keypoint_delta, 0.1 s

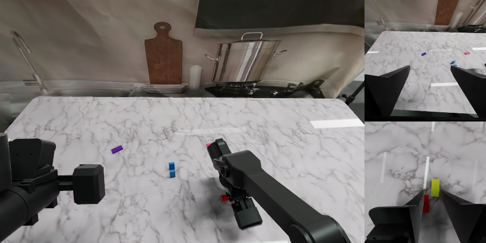R 180 587 219, 34 93 10, 21 3 -98, 34. L -229 348 185, -1 66 75, 100 -1 2, 85. Camera 621, 0 73 68, 100 0 0

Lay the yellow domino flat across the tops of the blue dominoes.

R508503499507502489499499487 L500500500500500500500500500
